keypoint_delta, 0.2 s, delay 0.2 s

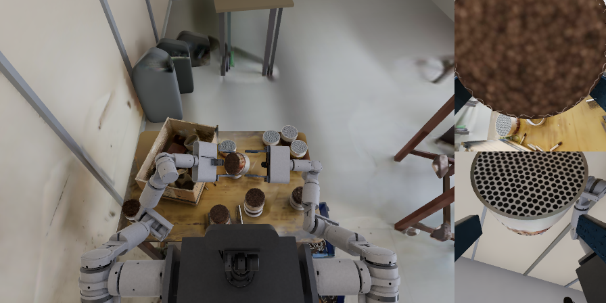R 82 987 588, -98 -20 -7, -3 46 -89, 94. L 12 1010 600, 80 54 26, -3 47 -88, 93. Camera 1362, -1 84 55, 100 1 0

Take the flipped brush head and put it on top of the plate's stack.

R532471514493490467508536487 L500500500500498504500502496
